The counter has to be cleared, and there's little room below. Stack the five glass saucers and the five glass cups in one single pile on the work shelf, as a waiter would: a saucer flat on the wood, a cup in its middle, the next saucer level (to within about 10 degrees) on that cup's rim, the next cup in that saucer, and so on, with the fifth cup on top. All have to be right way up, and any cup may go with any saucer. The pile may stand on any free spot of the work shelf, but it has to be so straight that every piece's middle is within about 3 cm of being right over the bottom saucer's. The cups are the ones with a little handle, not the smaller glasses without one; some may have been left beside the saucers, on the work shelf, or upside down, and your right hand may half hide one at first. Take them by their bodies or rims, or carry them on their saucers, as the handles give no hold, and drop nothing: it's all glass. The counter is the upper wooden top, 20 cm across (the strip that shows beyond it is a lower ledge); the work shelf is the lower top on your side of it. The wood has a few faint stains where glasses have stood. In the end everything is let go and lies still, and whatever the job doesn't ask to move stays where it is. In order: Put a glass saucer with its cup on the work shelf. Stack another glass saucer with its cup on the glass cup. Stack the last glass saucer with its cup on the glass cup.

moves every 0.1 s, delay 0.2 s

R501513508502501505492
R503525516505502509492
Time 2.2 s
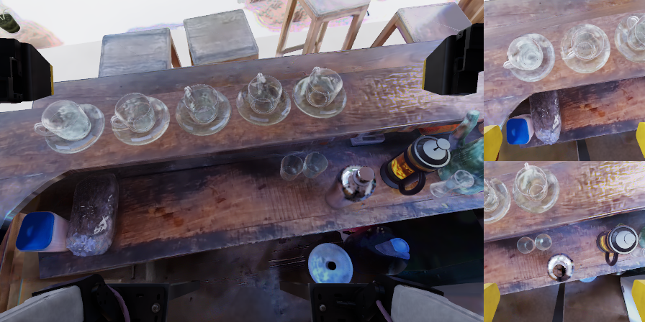C567 R569565303502588548600499498094 L423567302498589545600502500095

R501525517505502510484
R501522523509502512484
R500518529512502514484
R501522530512502515484
R500524531511502517484
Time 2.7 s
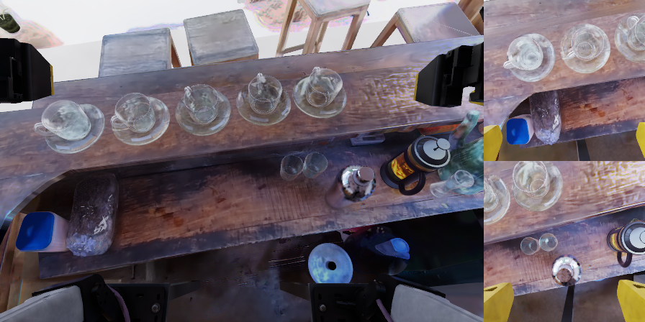C567 R570576306495588546600508495071 L423567302498589545600502500095

R500525534511501518484
R500525534509501518484
R500527534507501519484
R499527534507500520484
R499524530506500519484
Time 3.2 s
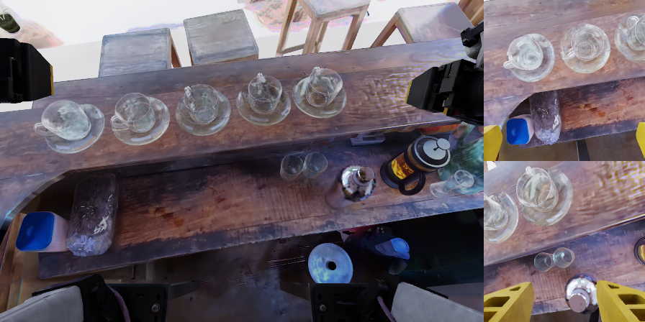C567 R572590314480584551596528491041 L423567302498589545600502500095

R498527529504500520488
R498527529503500521494
R498524526503499519500
R498527525500499520500
R497527525499499521500
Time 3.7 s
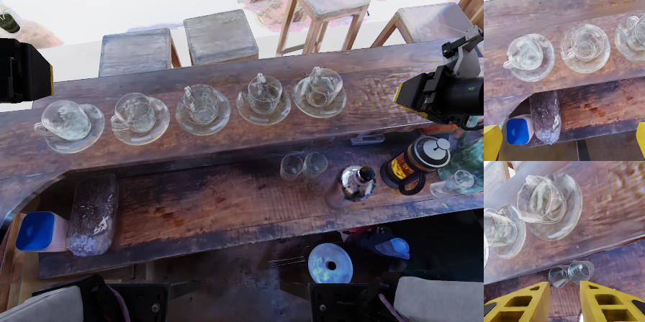C567 R573604324464577552587548489021 L423567302498589545600502500095

R497522523499499519500
R498520525499499519500
R499518527499498519500
R499514525499498517500
R498520522496498517500
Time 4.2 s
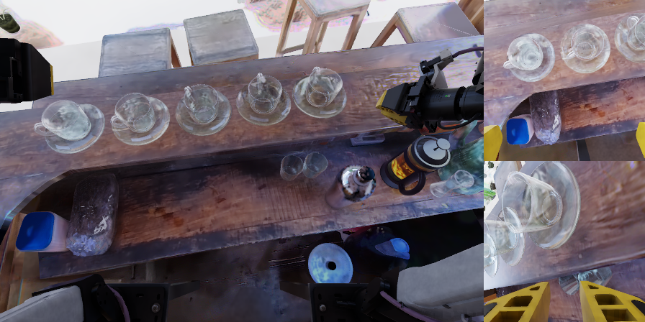C567 R573618331447572546574565484021 L423567302498589545600502500095

R495519518494498517500
R495518517493498517500
R494512510495499514500
R490508506495499512500
R488505506496499510500
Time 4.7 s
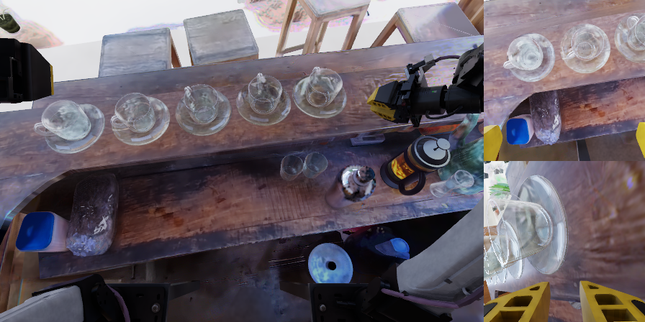C567 R574629340436565540564575480021 L423567302498589545600502500095

R489506509497499510500
R490508507497499509500
R488508505496499509500
R489505505497499508500
R490504505497499508500
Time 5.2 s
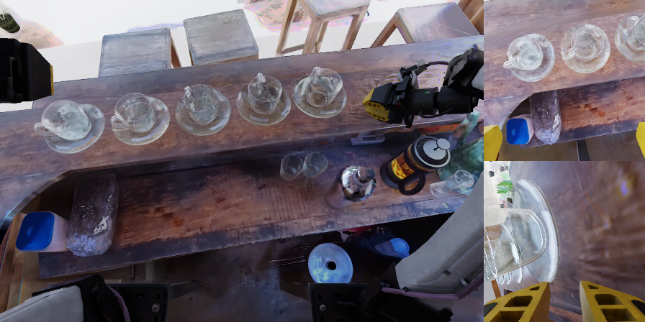C567 R574633343432563537559578477021 L423567302498589545600502500095

R490504505497499508500
R490505504497499508500
R490503502497499507500
R491500501498499506500
R492498501499499506500
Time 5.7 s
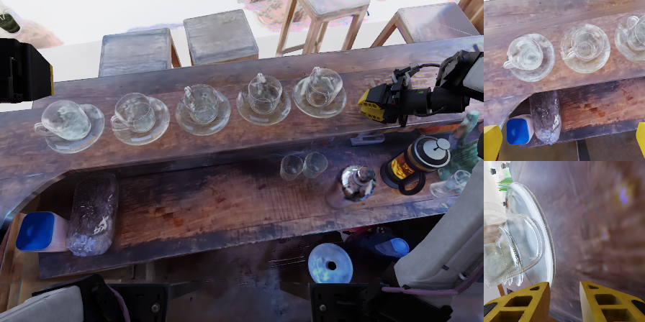C567 R573636345430562535557579475021 L423567302498589545600502500095

R493498501499500506500
R493498501499500506500
R493499501499500505500
R494499500499499504500
R496499500499499503500
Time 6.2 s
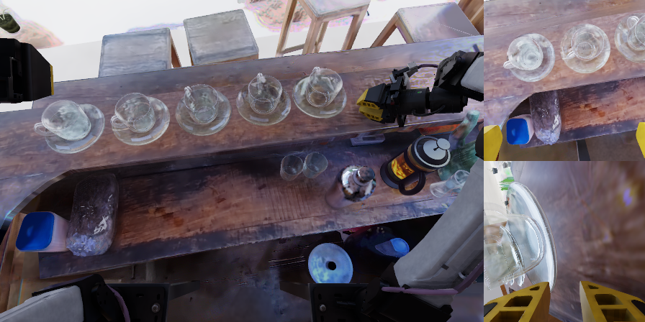C567 R572636345428560535555580475021 L423567302498589545600502500095

R498499500
hold
hold
hold
hold
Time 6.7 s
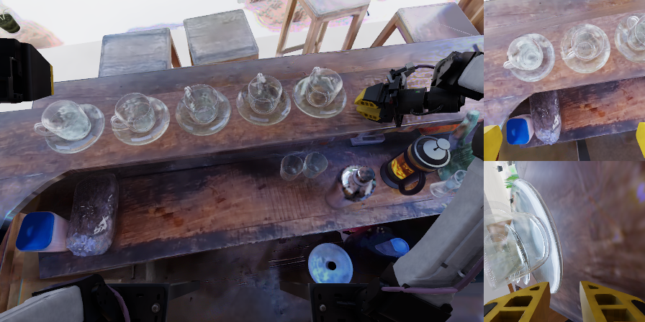C567 R570636345426558534552581474021 L423567302498589545600502500095

hold
R495503503
R489506505
R489506505
R488508504
R490509503
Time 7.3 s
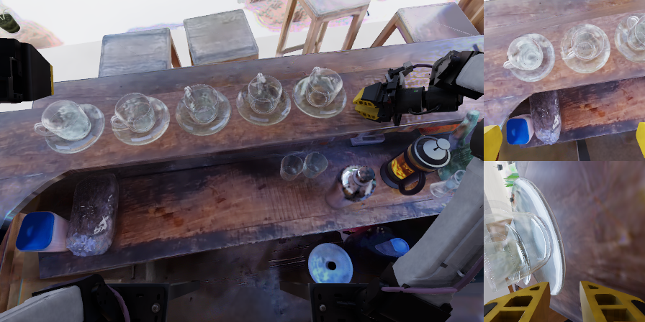C567 R569636346426558533553581475021 L423567302498589545600502500095

R491510503
R493508502
R493507503
R493507502
R492508502
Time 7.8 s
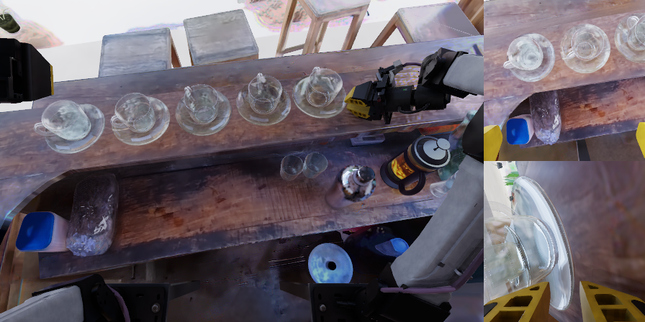C567 R565637348426558533553581476021 L423567302498589545600502500095

R491508502
R493507501
R496506501
R499506499
R500505499
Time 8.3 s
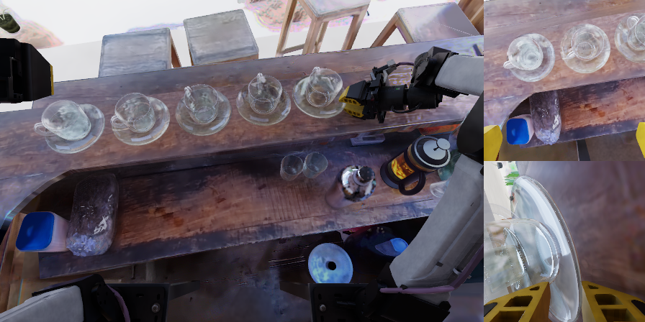C567 R562638349426558533553581476021 L423567302498589545600502500095

R500505498
R500505498
R500504498
R501502500
R501502500
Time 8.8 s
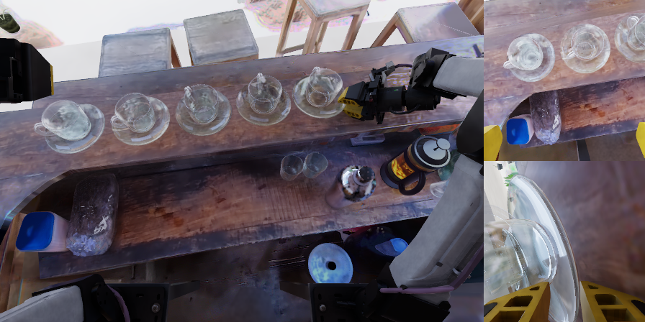C567 R562639349426558533552582475021 L423567302498589545600502500095

R501502500
R501502500
R501502499
R501502499
R501502499
R501502499
R501502499
R501502499
R501502499500500499492
R501501499500500499492
R500500499500500500489
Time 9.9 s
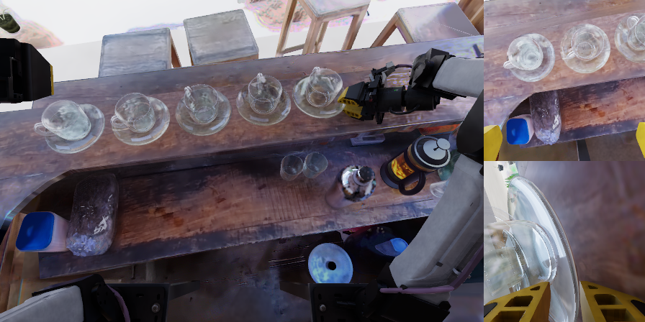C567 R562639349426558534552582474018 L423567302498589545600502500095

R500498500500500500491
R500496501501500501493
R500496501
R501489501
R501480501
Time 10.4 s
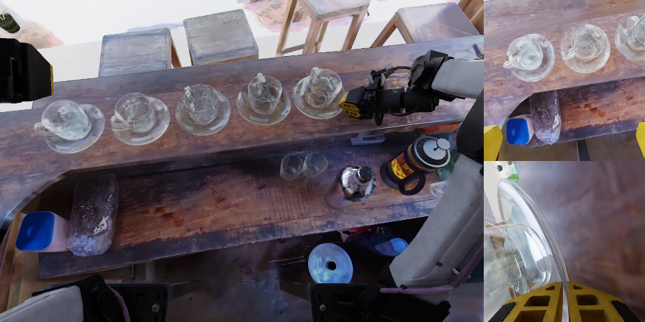C567 R562640348426558534552581474002 L423567302498589545600502500095

R501469501
R501459502
R501459504503500499498
R500461508506500501498
R499463510508499502498
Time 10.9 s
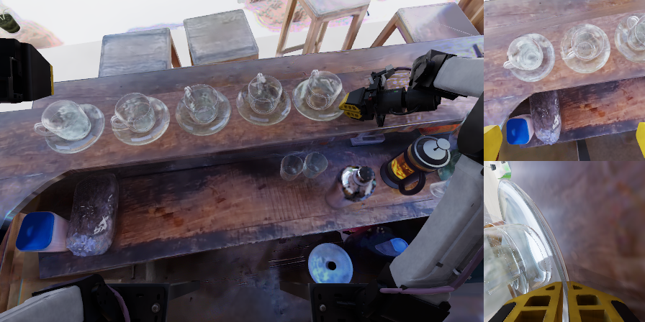C567 R562639346427561530553579469002 L423567302498589545600502500095

R498463511509499503498
R498464512509499503498
R498464512509499504498
R498466512509499504498
R497473509508500504498
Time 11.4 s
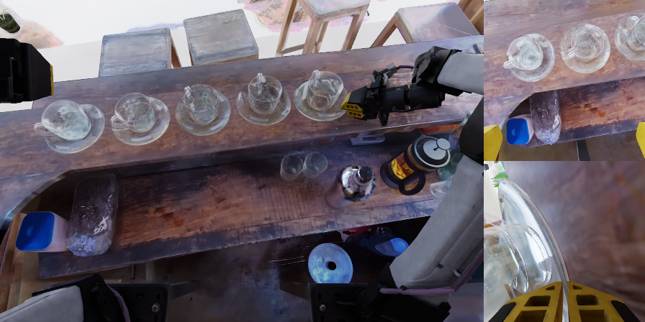C567 R563637346428563529555577468002 L423567302498589545600502500095

R495484504505500505498
R495494501502500505498
R496502500500500504498
R498505499
R499506499
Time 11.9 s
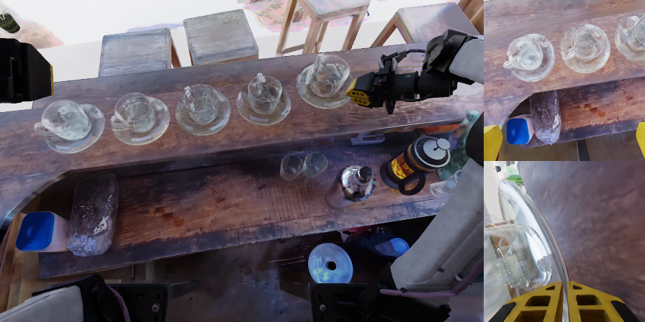C567 R562628349427560534554580475002 L423567302498589545600502500095

R499507499
R499507498
R500507498
R500506498
R500505499
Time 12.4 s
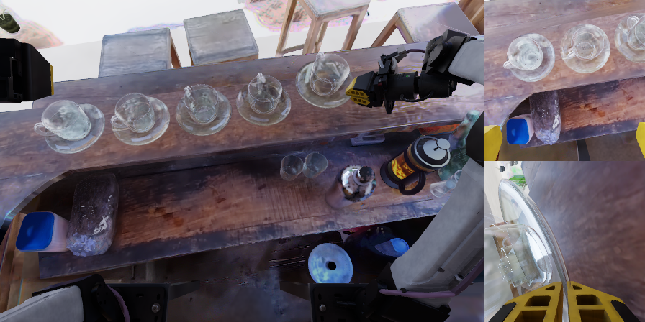C567 R562628349426558535553581475002 L423567302498589545600502500095

R500505499
R500505499
R499496491499499500498 L493511500502496496492
R498487483499498500498 L486521501505491493492
R494477473499496500499 L481529501507488489484
R492464467501495499498 L481525504511486487484
R492457471504495498498 L486514508513489488484
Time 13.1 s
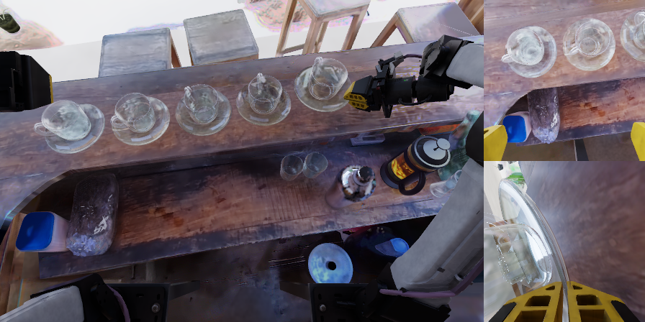C567 R561630346425558532552581472002 L420574301499590543600498506085

R489457469506495498498 L488512510513491488484
R486465465505495498498 L489511511513492488484
R482472459503495499498 L488515509513491487484
R486478471502496499498 L493507508511494490484
R485481472503496499498 L493507509511494490484
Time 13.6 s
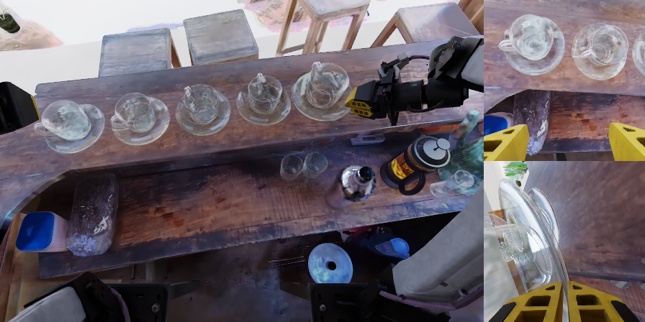C567 R556621334424559529553581476002 L412585301503587549596483523054

R480484471504495499498 L491508509511493489484
R474487463504495499498 L487516507510491487484
R470488463504494499498 L486519506510491485488
R470491466505495498498 L486518509510491484494
R473494470505496498498 L486519510510492484500
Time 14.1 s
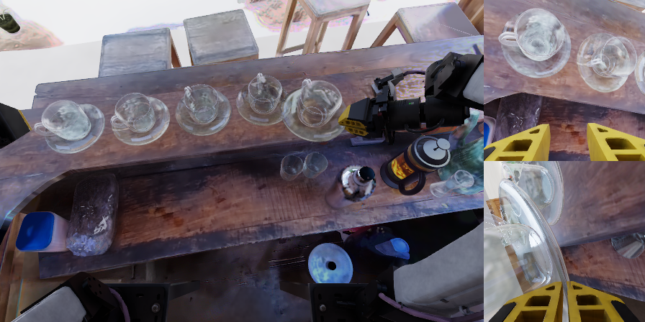C567 R549619320423558524554581476002 L407594301508583556589469533024

R472499472504497499498 L486520510509492484500
R472502474504497499498 L486519510509493484500
R471504476504497499498 L486519509509493483500
R470507479504498499499 L487518509508493484500
R470509482505498499499 L489517508508493484500
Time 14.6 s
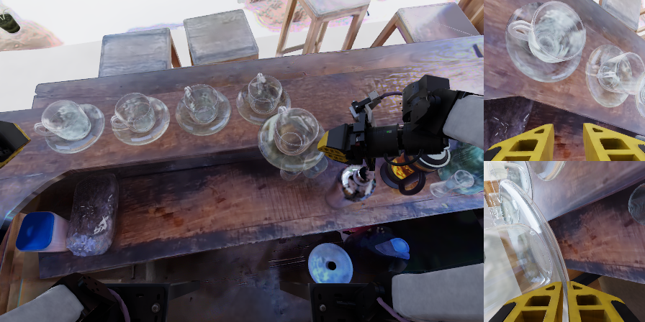C567 R536620306421558519555581480002 L400605302515577561576452543020

R476508489505499499498 L492512508507495487500
R477511492505499498498 L491513508507495486500
R476513495506500498498 L490515508506495485500
R482509499507500498498 L493511506506496487500
R482511501507500497499 L494512505505496487500
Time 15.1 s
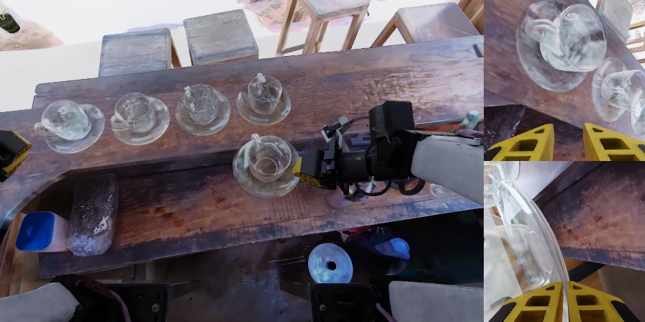C567 R523627295419558514555581482002 L394614303521572566562438548020

R482513506508501497498 L493512505505496486500
R478518505508501496498 L491516506505495485500
R475522503507500496498 L491517506504495484500
R476523507507501496499 L491513507505495485500
R477523511508502497498 L491510508505496486500
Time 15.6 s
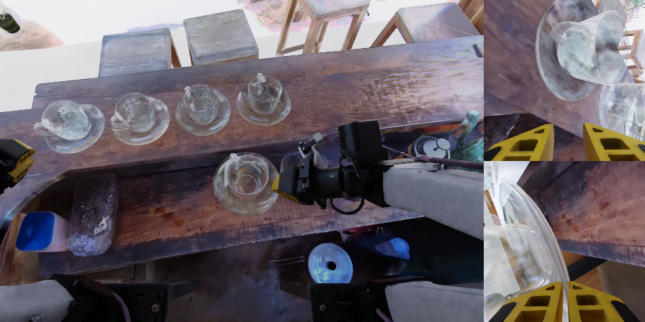C567 R513634288418557509555582484002 L390623304527568568548429552020

R477522513510502498499 L491507509505496488500
R476521515511503498499 L492505511505497490500
R474521515512503498499 L494503512505497491500
R473520517512503499499 L494503512505497492500
R471522518513503500499 L495502512505498492500
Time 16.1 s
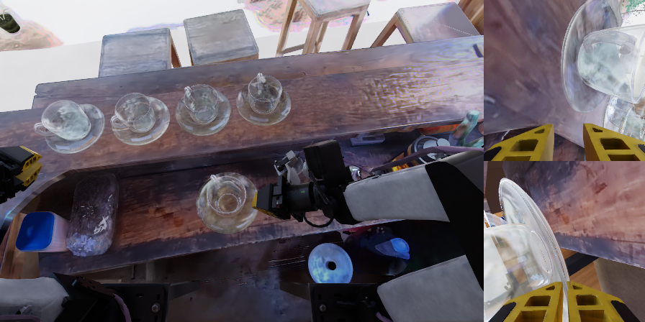C567 R503646283419559502558580484002 L388631305532564569535424555020

R470522518513503501499 L496501511505498493500
R477512522514504501499 L497498509504499494500
R478507525515504502499 L498496508504499495500
R478504529516504503499 L498496508504500495500
R477507528515504503499 L499496507504500495500
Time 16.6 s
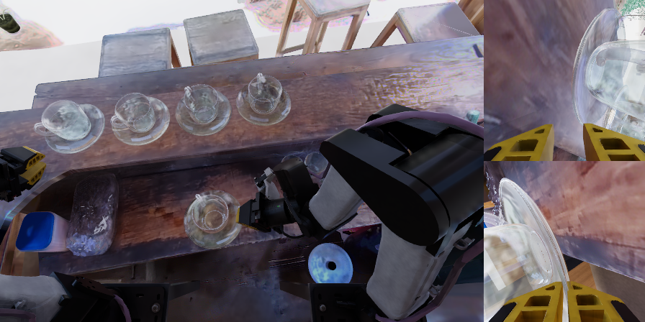C567 R494658277421561497561578485002 L386635307533562571528422555020

R480508522513504502499 L499496507504500496500
R486501522513504502499 L500495506504500496500
R489499523513505502499 L501495506504500496500
R490499525513505502499 L501495505503500496500
R490502523513504502499 L502496505503501496500
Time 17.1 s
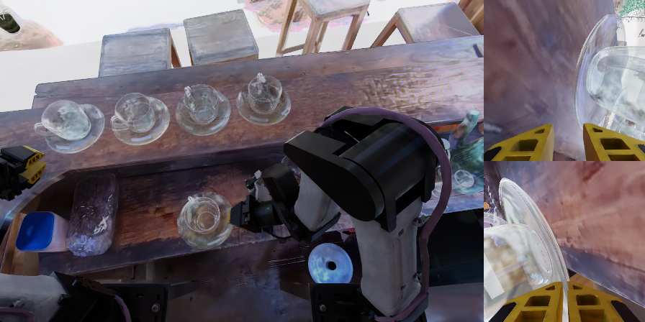C567 R490663278420560498560579487002 L386635308534561572527421555020

R491503521512504501499 L502496504503501496500
R491502521512504501499 L501496504503501496500
R491502521512504501499 L501496504503500497500
R490501522512504502499 L501496503502500498500
R492499521512504502499 L501498502
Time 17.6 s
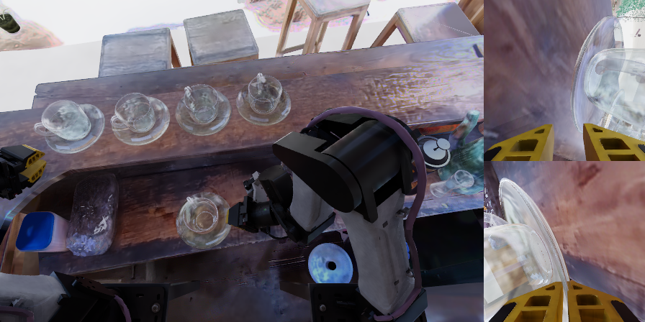C567 R488667279420560498560579488002 L385635309535559573526420554020

R493496521511505501499
R494494521511505501499
R494493521511504501499
R494493521512504501499
R494493521512504501499
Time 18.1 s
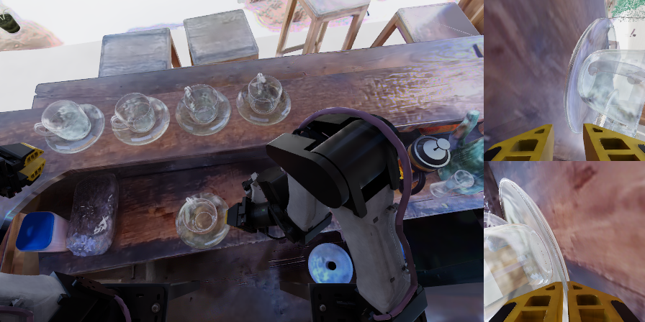C567 R488668279420560498560579488002 L386634309535558574524418552020

R494493519511504502499
R495493515509503502499
R497495511506502501499
R498497506503501501499
R499498502
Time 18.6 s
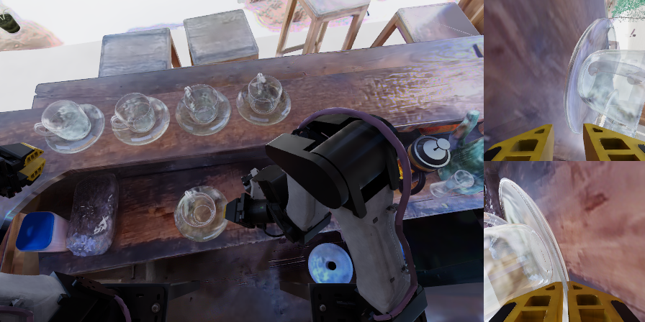C567 R486667283420559506559580492002 L385634309535558574524418552020

hold
hold
hold
hold
R501507498495499500499 L502504505
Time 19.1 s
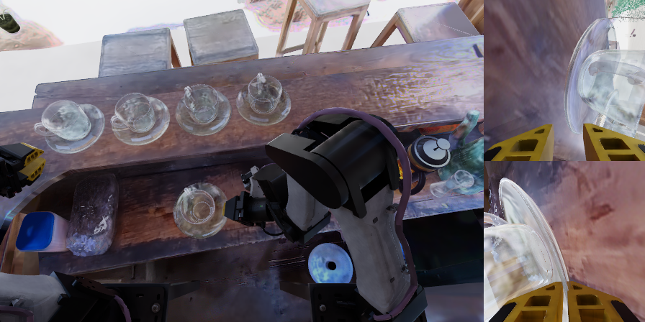C567 R486667284419559508558581494002 L385634309535558574524418552020

R502514498491499500499 L505508510
R502515497491499500499 L505508509
R504518492490499499499 L506509510
R506517490490500498499 L506510508
R506516490491500498499 L507511508
R505512493492500499499 L508510505
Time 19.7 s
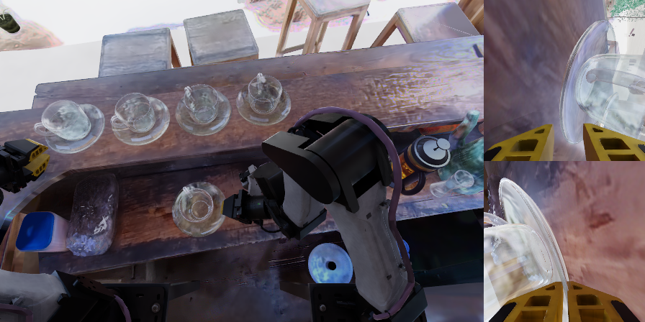C567 R485669285419558506558581493002 L386635313536557574524418552020

R504511493493499499499 L507510503
R504511493493499500499 L506510503
R505513493493499499499 L506511504
R506514492492500499499 L507511504
R505512492493500499499 L507510503
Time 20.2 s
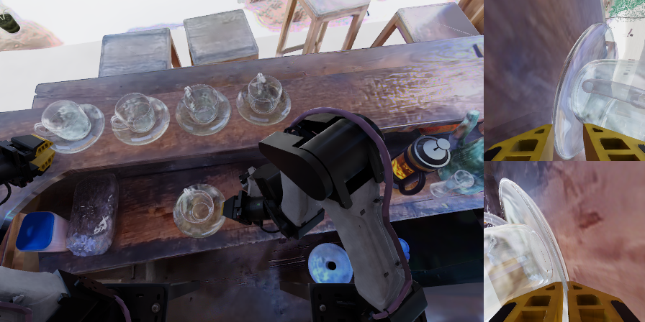C567 R485671285419559504558581491002 L388637316536556574524417551020

R504509493494500500499 L505509500
R504507493495499500499 L504508498
R503505494495499500499 L504507497
R503504495495499500499 L505507497
R503505495495499500499 L505507497
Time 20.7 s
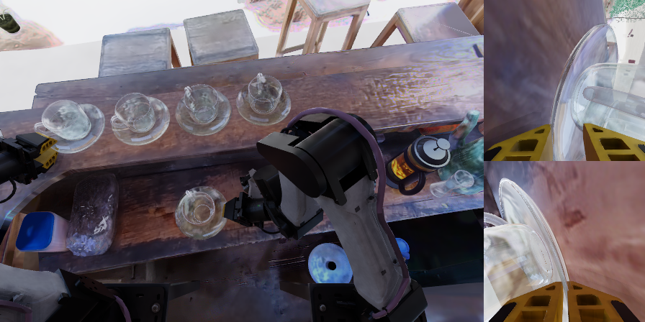C567 R485673284420560503559580489002 L388638318536557574524418551020

R504505494495499500499 L504506497
R504506493496500499499 L501503498
R503504494497500499499
R502502496
R501500497
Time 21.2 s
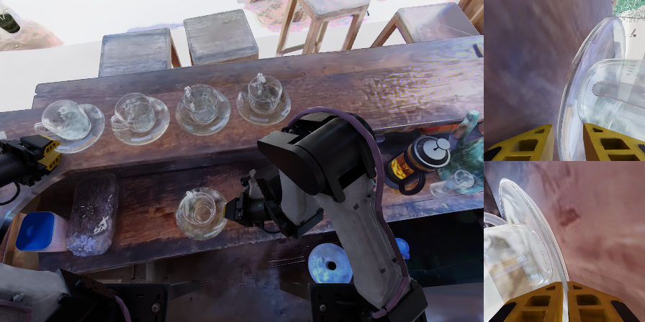C567 R486674284419559501558580487002 L390639317536558573523419553020

R501500498
R501500498
hold
hold
hold
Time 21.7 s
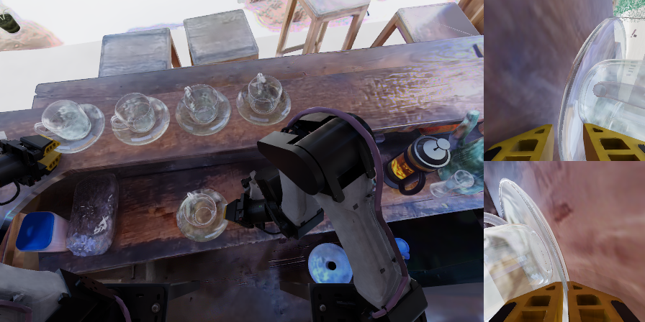C567 R486675283419559501559580486002 L389639317535558573524419553020

hold
R500500501500500500519 L500500500500500500492
R500500501500500500519 L501500500500500500492
R501500501500500499513 L500499500500500500489
R502503502 L500499500500500500491
R512498502500502497500 L500498501500500500493
R521493501500502497500 L500498501
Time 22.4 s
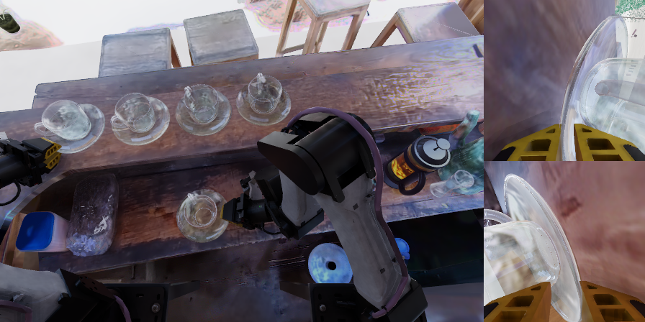C567 R486674282418557499557581486019 L390640317535558573523419553005

R527480503501505498500 L499490500
R528470502500506499500 L500481500
R524457506500511501500 L499471501
R520449511500515501500 L498460502
R520455519499518500500 L496462505504501502499
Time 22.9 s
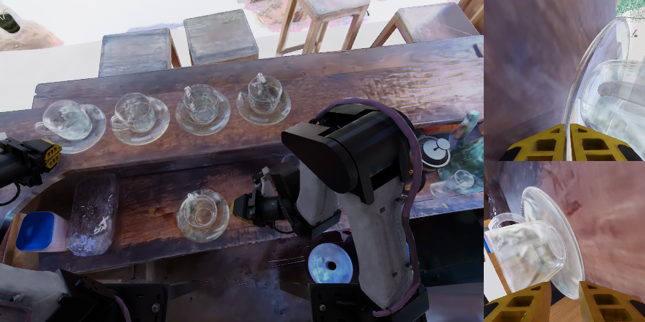C567 R493666284418557505556581483019 L390639316536559572522420555002

R523467524498519498500 L495466509507502503499
R528481525495520496500 L495472510508502502499
R532491523494520494500 L496476510508502502499
R534494524494519494500 L496475511509502502499
R534495526495518494500 L495474512510502503499
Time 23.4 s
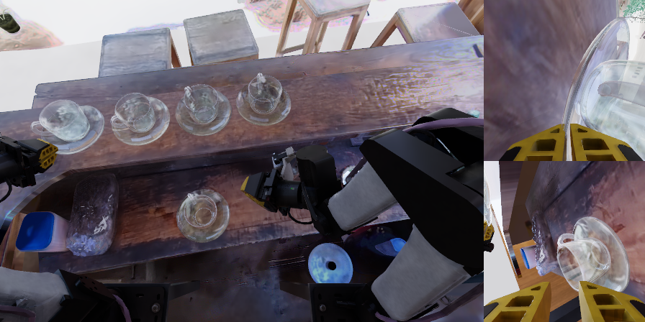C567 R500646294418552525547585478019 L391636314536563569521423560002

R535495528496518493500 L495475511509502503499
R534493531497517494500 L498479509508502502499
R534492534498517494500 L500486507506502500499
R535492533498517494500 L503495503504502498499
R536492531498517494500 L502500501
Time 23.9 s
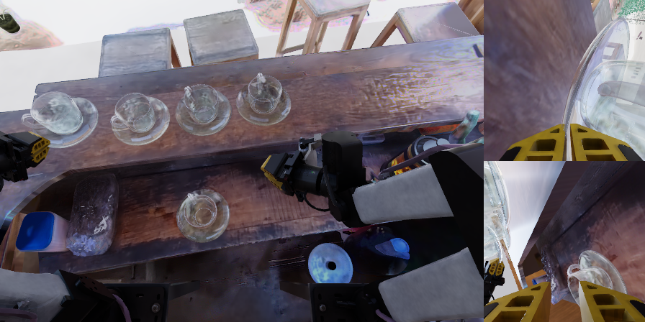C567 R512640305427554541544584468019 L389630317534561572524421556002

R536490530498517494500
R536489531498517495500 L500503500
R534489531498516495500 L500503500
R531490529499514496500 L499504499
R524494522498511497500 L499503500
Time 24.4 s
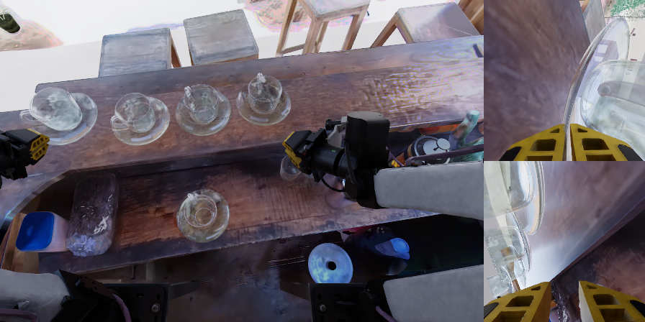C567 R525634317438556555540583460019 L390629317536558573524419553002

R511499519498508497500 L500503500
R502504517498506497500 L500503500
R497507517498505498500 L499503500
R496509516497504498500 L499503500
R496507515499504498500 L500502500
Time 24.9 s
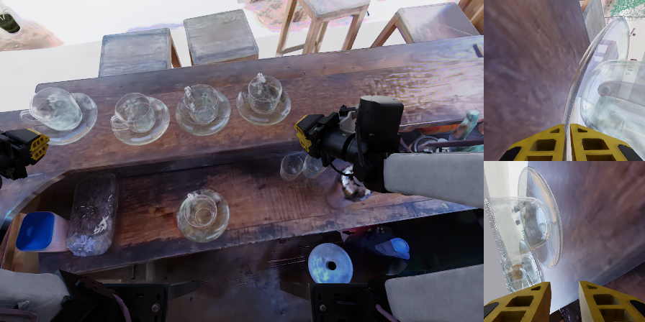C567 R530632325445557561537582457019 L390629317536558573524419553002

R498503516500504498500
R498503515501503498500
R498503515500503498500
R498504515501503498500
R499503512501503498500
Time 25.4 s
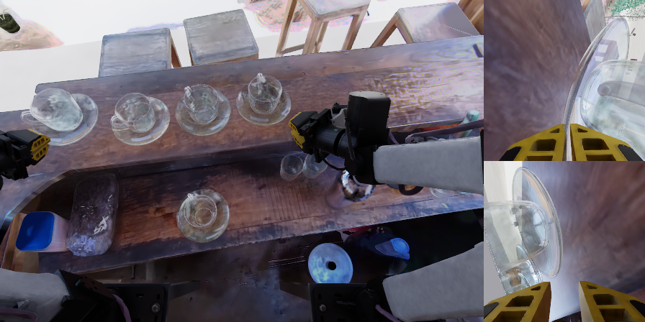C567 R528634328445558560537581455019 L390629317536558573524419553002

R501503510500503498500
R502502508500503497500
R502502508500503497500
R502503506500503498500
R502503505500502498500
